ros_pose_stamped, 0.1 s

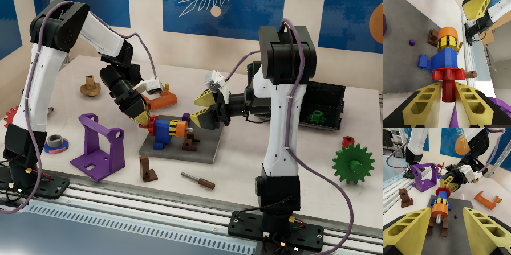R 273 -51 123, -6 97 -23, 98 10 17, 56. L 257 85 70, -45 -73 -51, -72 -5 69, 20. Camera -816 -344 756, 82 23 -52, 27 -96 0
right_pose: {position: {x: 0.2730, y: -0.0507, z: 0.1228}, orientation: {x: -0.486, y: -0.617, z: -0.461, w: 0.413}}
right_gripper: {position: 0.0559}
left_pose: {position: {x: 0.2567, y: 0.0846, z: 0.0696}, orientation: {x: 0.724, y: -0.483, z: 0.019, w: 0.492}}
left_gripper: {position: 0.0198}

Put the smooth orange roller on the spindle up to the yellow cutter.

right_pose: {position: {x: 0.2478, y: -0.0369, z: 0.1562}, orientation: {x: -0.487, y: -0.650, z: -0.410, w: 0.415}}
right_gripper: {position: 0.0551}
left_pose: {position: {x: 0.2566, y: 0.0846, z: 0.0697}, orientation: {x: 0.724, y: -0.483, z: 0.019, w: 0.492}}
left_gripper: {position: 0.0000}
